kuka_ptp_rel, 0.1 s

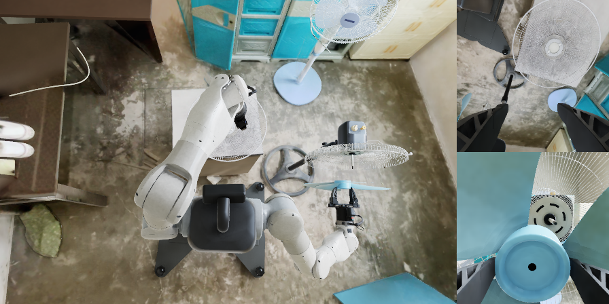R joints -137 -61 134 -56 74 -38 72, 134 -605 189, 99 -5 10, -5 -100 -1, 71. L joints -85 -101 62 -87 54 -43 59, 360 -69 540, 18 -22 -96, 92 38 8, 55. Camera -23 39 1409, 27 -7 -96, -3 -100 7

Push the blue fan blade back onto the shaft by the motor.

R: PTP_REL {A1 0.52, A2 0.55, A3 0.05, A4 1.18, A5 0.35, A6 0.12, A7 0.72}
R: GRIP(30.5)
L: GRIP(55.4)
